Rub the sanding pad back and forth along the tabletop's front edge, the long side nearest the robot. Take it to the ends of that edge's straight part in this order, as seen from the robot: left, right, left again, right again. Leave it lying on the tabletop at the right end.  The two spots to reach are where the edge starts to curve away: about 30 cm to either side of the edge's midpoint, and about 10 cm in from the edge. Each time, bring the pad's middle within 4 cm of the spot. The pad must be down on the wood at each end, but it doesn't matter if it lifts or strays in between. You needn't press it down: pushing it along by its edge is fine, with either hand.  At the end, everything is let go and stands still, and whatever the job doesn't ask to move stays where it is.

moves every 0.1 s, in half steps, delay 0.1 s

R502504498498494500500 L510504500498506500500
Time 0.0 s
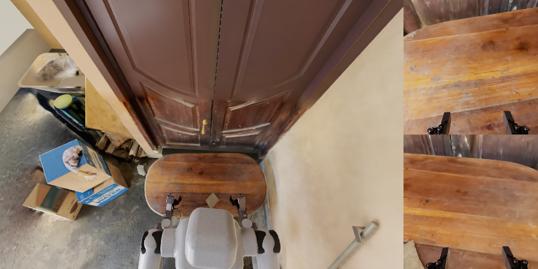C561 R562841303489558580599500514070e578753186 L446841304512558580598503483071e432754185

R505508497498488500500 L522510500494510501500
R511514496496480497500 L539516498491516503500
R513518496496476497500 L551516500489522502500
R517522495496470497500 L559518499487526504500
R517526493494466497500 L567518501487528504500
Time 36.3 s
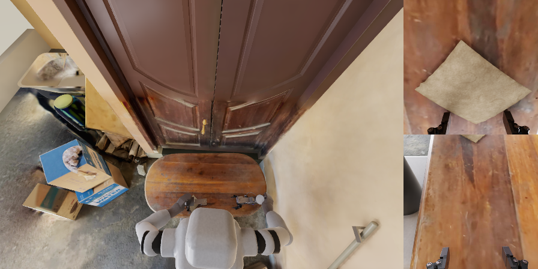C561 R560869292428569499499500600070e606762241 L470878291493600500502500400071e419770248

L573500500
L573500500e561518502
L571500499e561516498
L564500494
L553500496
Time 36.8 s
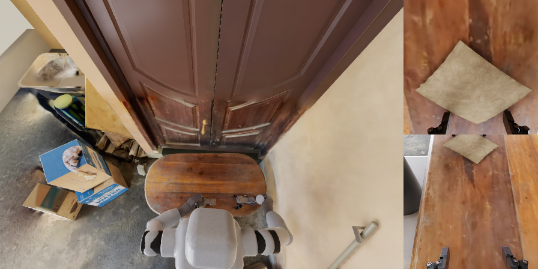C561 R560869292428569499499500600070e606762241 L487878291493600500501500400071e432774250

R488500498501500496500 L536500500
R478502498499500494500 L529500499
R462502496499500492500 L510494500
R452504496500500488500 L500488500501502496500
R438504492500498486500 L482484501502502490500e462500472
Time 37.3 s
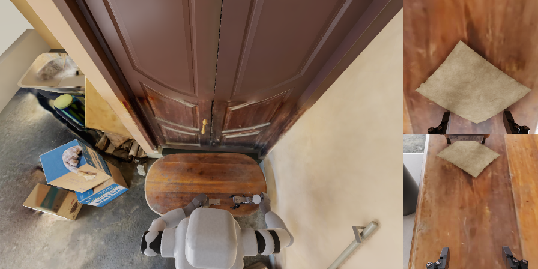C561 R555870293432574500500500600070e606762239 L494877291494600500501500400071e436774250

R430504493500498486500 L466486499501500484500e446496461
R424502492500498486500 L452486496498498477500
R424502494500498486500 L443486501500498474500
R422502495502498486500 L433488503501498472500
R422500495502498486500 L431490499501498470500
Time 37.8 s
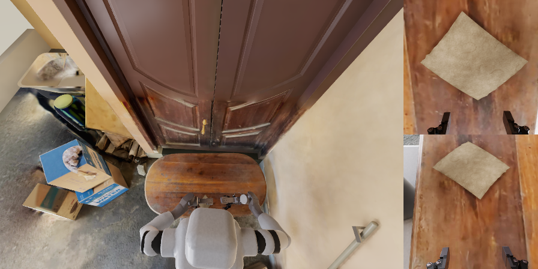C561 R539871292445583499500500600070e602765237 L485873291514599500500500400071e421772242

R422500493500500486500 L427492502501498470500
R423500498501500484500 L427492500501498472500
R423500500503498484500 L426494504501498472500
R421500499502498486500 L425498500501500472500
R423502498500498486500 L423500502500498474500
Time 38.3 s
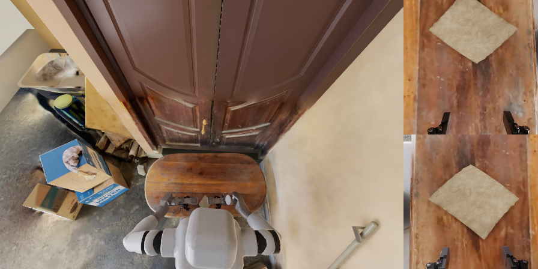C561 R521873291459591500500500600070e592770238 L470870291543590500500500400071e405764234

R423502498500498486500 L427500500498498475500
R429504499500500486500 L437500502499498480500
R432504497500500486500 L445500501501498484500
R442504497500498488500 L459500502500500486500
R448504498500498490500 L464500500498500488500
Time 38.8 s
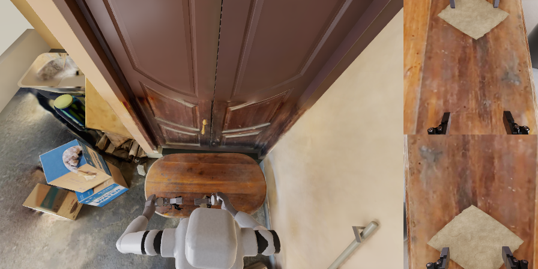C561 R504874291472596500500500600070e578774243 L456869291562579501501501400071e400760234

R462506500500500490500 L471500503500498490500
R466504499499500492500 L477500504499498492500
R476504498 L486500502499500494500
R480504499501498496500 L488500502501500494500
R486504500 L492498501
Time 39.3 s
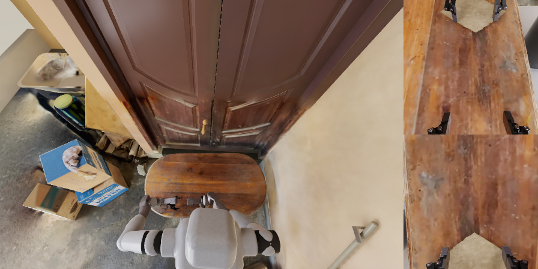C561 R496875291478598500499500600070e568775246 L450869291568573501501500400071e400760236

R486502500501500496500 L492500501499500496500
R490504500 L493498503
R490502500 L491500503501500496500
R492502501501500496500 L494498501
R492502501 L492500501499500496500
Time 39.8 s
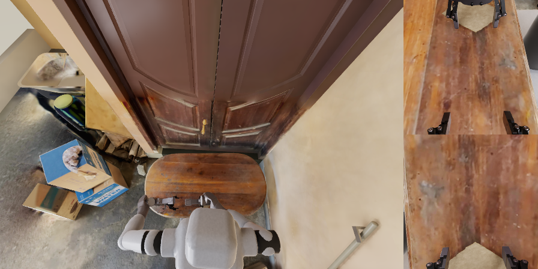C561 R493876290481598500499500600070e564775248 L448869291571571501501501400071e401760237

R490502500e493498515 L498498502
R494504501501500496500e495496517
R501504504
hold
hold
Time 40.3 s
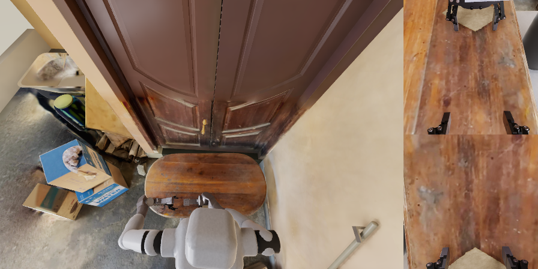C561 R491876290483599500499500600070e562775250 L447869291572570500501500400071e401760238

hold
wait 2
R500506502
R501512504
R510508504
R519502505
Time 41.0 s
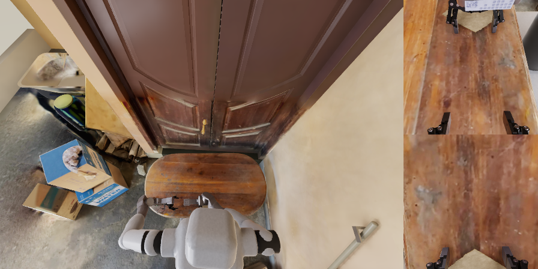C561 R491878291483599500499500600070e562775250 L447869291572569500500500400071e401761238

R536500506
R546500501
R561502498499500496500
R569500497
R575500498501500494500e559494497
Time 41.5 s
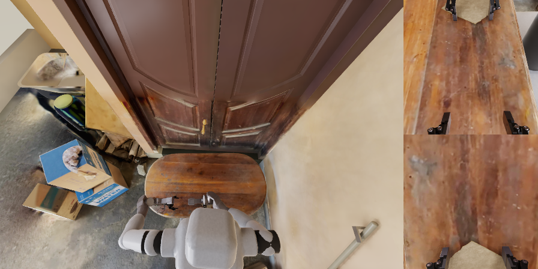C561 R502878292484599500499500600070e569774249 L447869291572569500500500400071e401761238

R577502498501500494500
R575500500501500494500
R575500498499500494500
R574500496
R573500498501500496500
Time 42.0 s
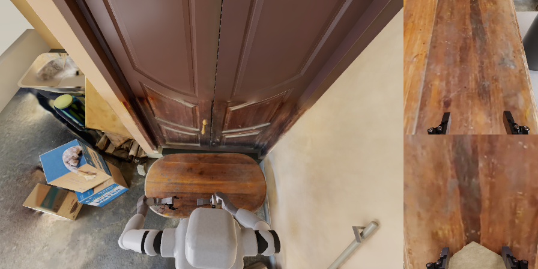C561 R520878292489599500499500600070e583772248 L447869291572569500501500400071e401761238

R577500498
R574500496
R575500498
R575500498
R575500500
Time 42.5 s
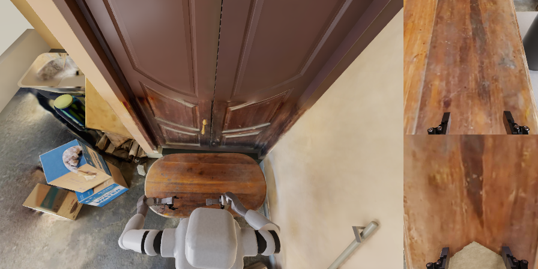C561 R538878291490600500499500600070e595768245 L447869291572569500501500400071e401761238

R575500500
R575500500
R575500498
R547498499
R541498498
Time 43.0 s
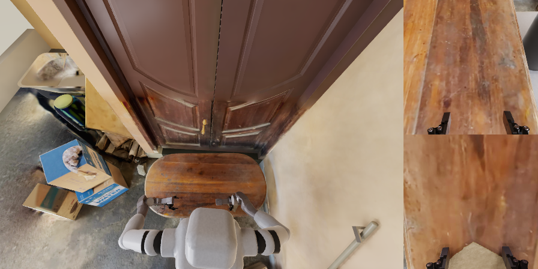C561 R556878291491600500499500600070e604763242 L447869291572569500501500400071e401761238

R539498498
R547500499
R528500501
R524500500
R525500498
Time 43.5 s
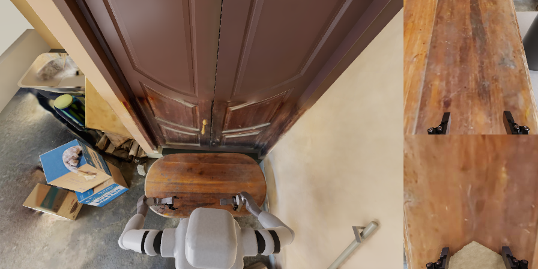C561 R564878291490600500499500600070e608760241 L447869291572569500501500400071e401761238

R527500498
R523502498
R518502499
R512500498
R512500500
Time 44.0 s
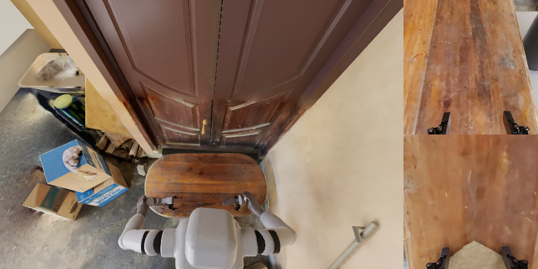C561 R568878291490600500499500600070e610759241 L447869291572569500501500400071e401761238

R512500500
R514500498
R516500499
R511500498
R506500499
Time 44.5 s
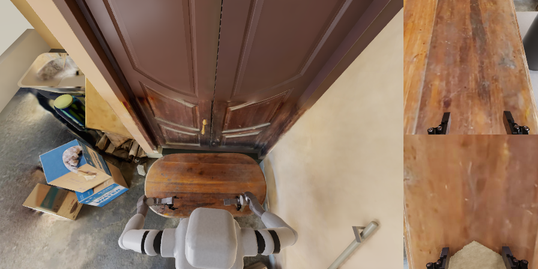C561 R570878291491600500499500600070e611758241 L447869291572569500501500400071e401761238

hold
hold
R502490500
R500482500
R492468499
R488460498
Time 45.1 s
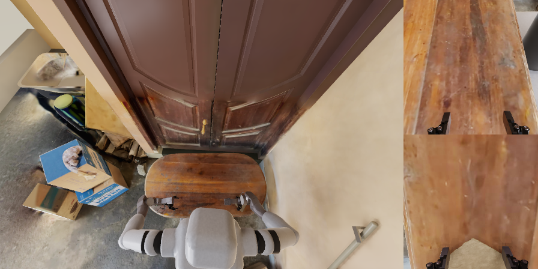C561 R571875291491600500499499600070e612757240 L447869291572569500501500400071e401761238

R482452501
R478446500
R474448500
R474450500
R478460498
